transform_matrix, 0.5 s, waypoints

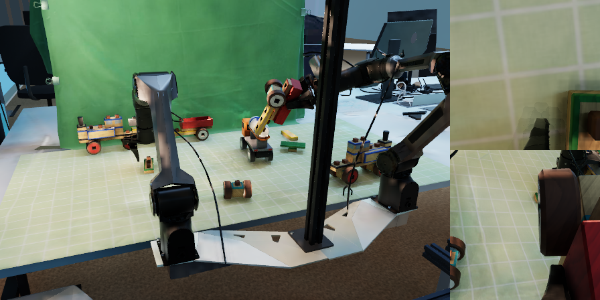R 220 -91 259, 40 84 -37, 90 -28 34, 52. L 482 292 31, 25 -3 -97, -14 -99 0, 57. Camera -689 424 499, 88 -31 -36, -33 -94 0
right matrix: -0.185 0.896 0.404 0.220 0.467 -0.282 0.838 -0.091 0.865 0.344 -0.367 0.259; gripper: 0.052
left matrix: 0.958 -0.143 0.250 0.482 -0.139 -0.990 -0.033 0.292 0.252 -0.003 -0.968 0.031; gripper: 0.057

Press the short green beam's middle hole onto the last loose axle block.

right matrix: -0.167 0.894 0.417 0.223 0.492 -0.291 0.820 -0.095 0.854 0.342 -0.391 0.249; gripper: 0.040
left matrix: 0.956 -0.143 0.258 0.486 -0.139 -0.990 -0.034 0.291 0.260 -0.003 -0.966 0.019; gripper: 0.058
